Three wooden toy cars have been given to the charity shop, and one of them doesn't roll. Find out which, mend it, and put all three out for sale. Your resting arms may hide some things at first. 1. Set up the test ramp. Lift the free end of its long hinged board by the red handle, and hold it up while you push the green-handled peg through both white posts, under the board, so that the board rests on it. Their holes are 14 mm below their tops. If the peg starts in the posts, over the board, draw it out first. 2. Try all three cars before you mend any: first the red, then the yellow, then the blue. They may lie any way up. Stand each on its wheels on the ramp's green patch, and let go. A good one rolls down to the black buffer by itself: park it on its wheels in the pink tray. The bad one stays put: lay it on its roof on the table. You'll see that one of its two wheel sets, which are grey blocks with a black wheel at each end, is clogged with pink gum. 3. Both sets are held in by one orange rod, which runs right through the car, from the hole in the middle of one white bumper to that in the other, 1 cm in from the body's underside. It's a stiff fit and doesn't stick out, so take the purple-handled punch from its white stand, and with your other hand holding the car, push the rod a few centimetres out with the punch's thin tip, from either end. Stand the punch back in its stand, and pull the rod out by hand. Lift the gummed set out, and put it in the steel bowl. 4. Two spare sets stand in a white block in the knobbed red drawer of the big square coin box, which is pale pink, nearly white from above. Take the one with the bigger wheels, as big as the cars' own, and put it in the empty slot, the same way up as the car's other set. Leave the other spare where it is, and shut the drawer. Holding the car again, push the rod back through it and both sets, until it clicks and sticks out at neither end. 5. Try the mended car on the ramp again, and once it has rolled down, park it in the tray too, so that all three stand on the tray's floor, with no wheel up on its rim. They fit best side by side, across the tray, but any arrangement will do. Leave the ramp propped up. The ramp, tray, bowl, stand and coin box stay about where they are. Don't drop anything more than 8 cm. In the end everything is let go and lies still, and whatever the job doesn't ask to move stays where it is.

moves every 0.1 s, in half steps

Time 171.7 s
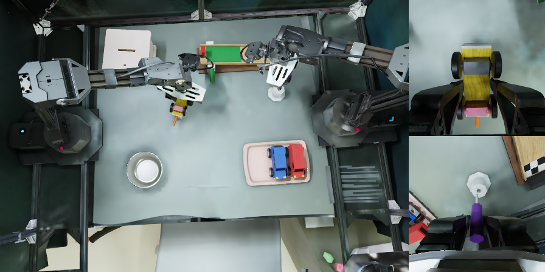C580 R566726336526596487457500410016 L481751326499600498403499526036

R514534507491504483490 L506478504502438496490
R508538506497502492490 L506478504502438496490
R506536502 L506480504502438496490
R508524501 L506480504502438496490
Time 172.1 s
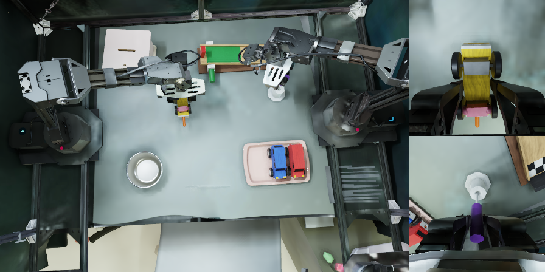C580 R565731336530594485456500410016 L481751326499600498401499486036

R510514501 L504480502502438496490
R510506501 L502480502502438496490
R510506501 L502480502502438498490
R510504501 L502480502502438498490
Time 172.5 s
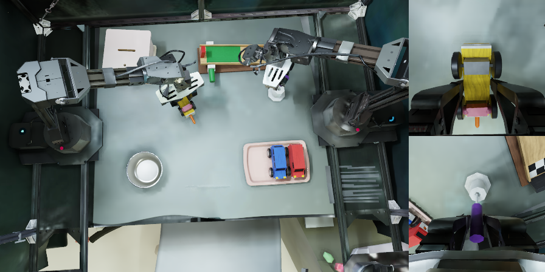C580 R565732336530594485456500410016 L482751326499600498414498449036

R510504501 L502478504502438496490
R510504501 L502478504502438496490
R510504501 L502480502502438498490
R510504501 L502482502502438498490
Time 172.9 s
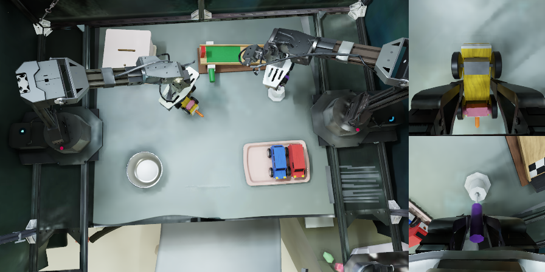C580 R566732336530594485456500410016 L482751326499600498441498419036

R508504501 L502482502502438498490
R504502500 L500482500502438498490
L500480500502438498490
L500482500502446498490
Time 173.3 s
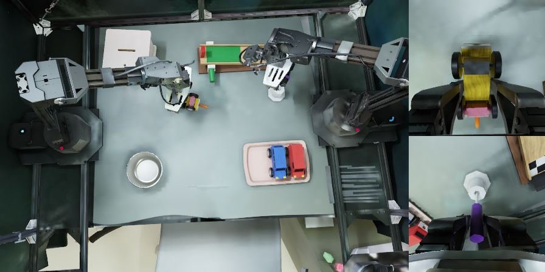C580 R566732336531594485456500410016 L482751326499600498477498403036

L502484498502452498490
L502492498502470496490
L502500498502486496490
L500506498
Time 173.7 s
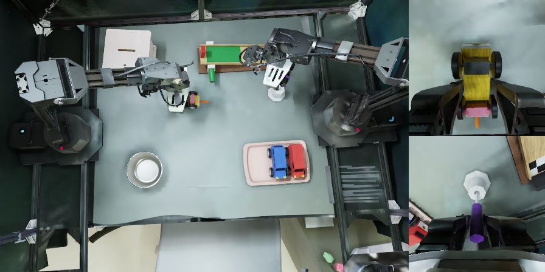C580 R566732336531594485456500410016 L482752326500600499494499400036

L500508498
L498504498
hold
hold
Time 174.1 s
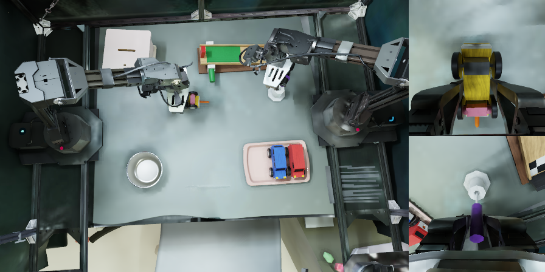C580 R567732336531594484456500410016 L483753326501600499495499400036

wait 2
R500504500
R502506500
R502510500
R500514500
R500520500
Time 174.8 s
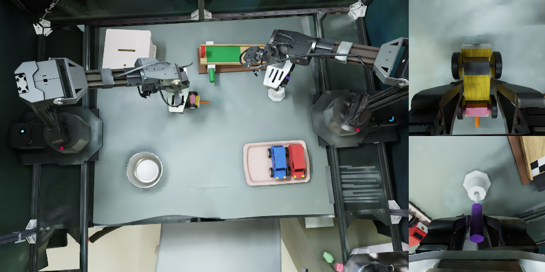C580 R567734336531594484456500410016 L483753326501600499495499400036

R500526500
R500528500
R498528502
R500524500
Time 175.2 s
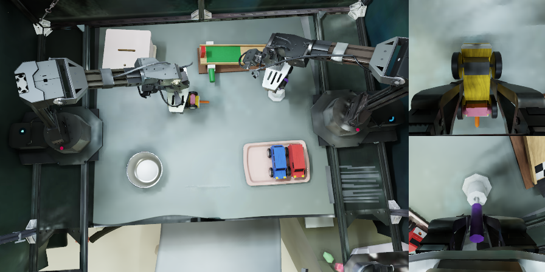C580 R567739336531594484456500410016 L483753326501600499495499400036

R500520500
R500514500
R500514500
R500516500
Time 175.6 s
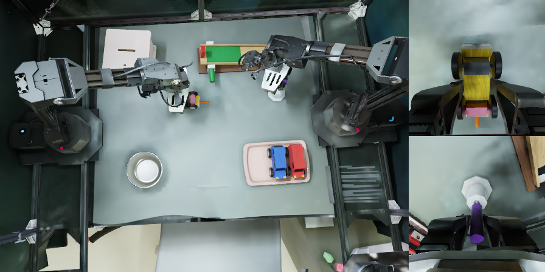C580 R567741336531594484456500410016 L483753326501600499495499400036

R500518500
R498512500
R500506500
hold
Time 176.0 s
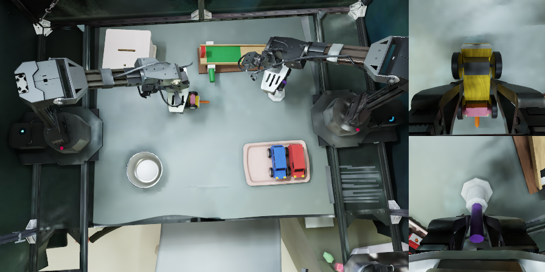C580 R567743336531594484456500410016 L483753326501600499495499400036

hold
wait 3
R498500500500500502529
R498500500500500500529
R500500500500500500522
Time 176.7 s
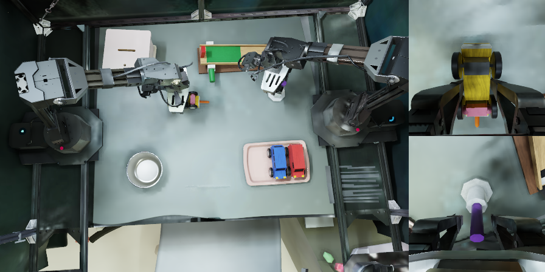C580 R567743336531594485456500410041 L483753326501600499495499400036

R500498500500500500505
hold
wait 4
R498482500
R498466500
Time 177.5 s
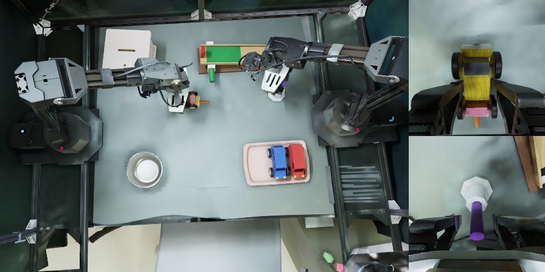C580 R568742336532593484456500410044 L483753326501600499495499400036

R496426502
R494396504504500506500
R478426503515494523500
R464468504524488540500
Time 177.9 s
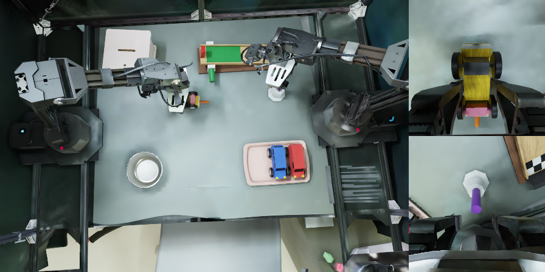C580 R566730337525596489458501409044 L483753326501600499495499400036

R450502499527482552500
R448514493529480554500
R444520491527480556494
R441520488524478558494
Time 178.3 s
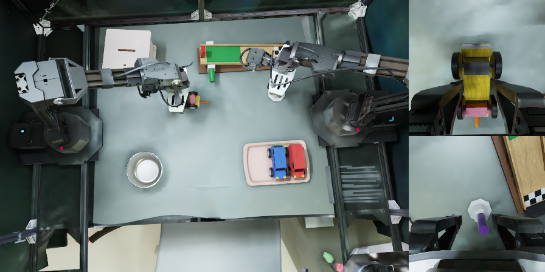C580 R557732336493600506467504406041 L483753326501600499495499400036

R437522486522480558495
R433524484522478558500
R425524481520478559500
R421526481518478559500
